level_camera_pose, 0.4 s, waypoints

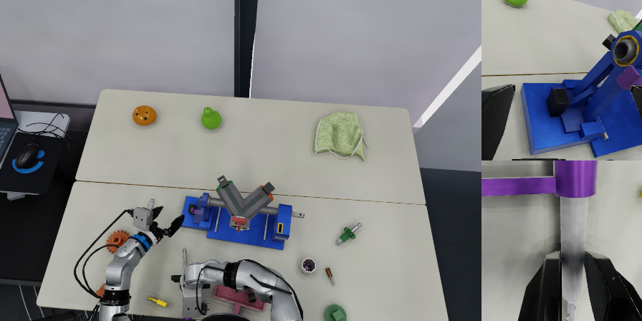R -157 1092 153, -28 96 -6, -96 -28 -9, 16. L -200 970 342, 53 29 79, 83 -36 -42, 81. Camera 1109, 0 88 47, 100 0 0
R461773288472596494404472491016 L450743335553529579583464458081

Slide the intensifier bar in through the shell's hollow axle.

R461771288473596494404472492000 L450743335553529579583464458082
